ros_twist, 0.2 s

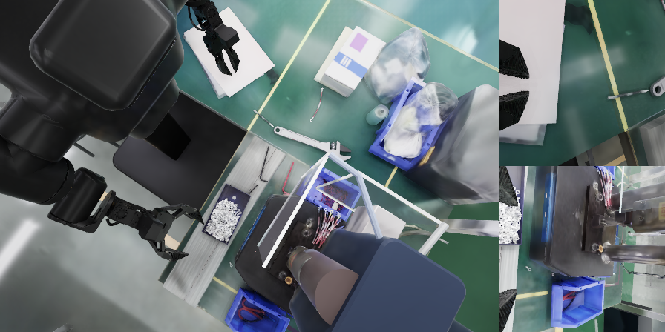R 268 -234 177, 81 10 -57, 13 -99 1, 95. L 1 316 51, 44 -12 -89, -28 -96 0, 17. Camera 343 -85 1038, -9 14 -99, 84 55 0

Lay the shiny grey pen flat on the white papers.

right_twist: {linear: {x: 0.000, y: 0.000, z: 0.000}, angular: {x: 0.00, y: 0.00, z: 0.00}}
right_gripper: {position: 0.095}
left_twist: {linear: {x: 0.270, y: -0.100, z: 0.014}, angular: {x: -0.01, y: 0.09, z: 0.23}}
left_gripper: {position: 0.018}
